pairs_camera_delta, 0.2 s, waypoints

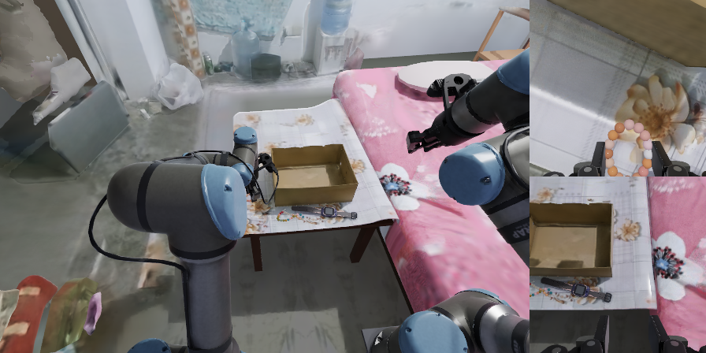R 385 -72 684, 0 23 97, 100 -9 2, 36. L -54 77 1097, 5 67 74, 48 64 -60, 42. Camera 909, -3 -68 -74

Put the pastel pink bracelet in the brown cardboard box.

R: grip=+1 | L: position x=+42 y=-87 z=-51 rotation rx=+0.9 ry=+1.2 rz=-1.1 grip=-40
